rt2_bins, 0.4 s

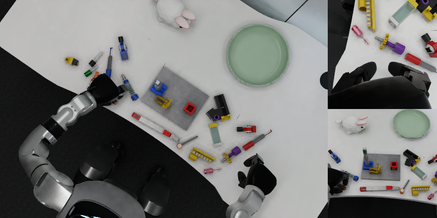R 288 -282 69, 1 34 -94, 100 -2 0, 20, tips -10 62 133, -10 90 131, -47 33 64. L 278 183 8, -7 -16 -99, 85 -52 2, 21, tips 4 68 123, 7 96 130, 44 39 55. Camera 242 -26 1392, 6 4 -100, 50 -87 0

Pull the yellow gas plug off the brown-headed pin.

0 128 128 128 128 128 128 206 128 128 128 128 128 128 128 128 128 128 131 142 129 130 128 175 129 126 129 128 128 128 128 128 128
